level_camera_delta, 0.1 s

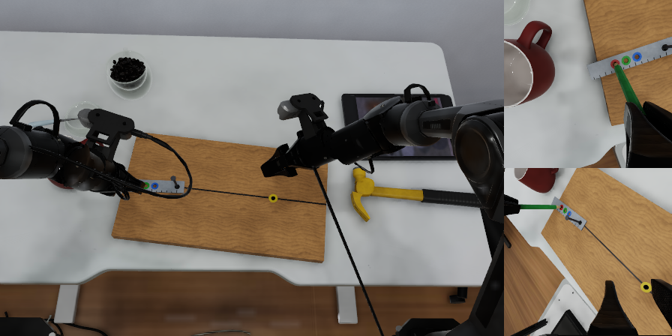R 74 710 336, -64 76 0, 66 56 50, 44. L -210 711 299, 7 98 20, 95 0 -32, 9. Camera 844, 4 91 42, 100 -4 0

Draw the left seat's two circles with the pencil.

R500500500500500500501 L500500508499500500491
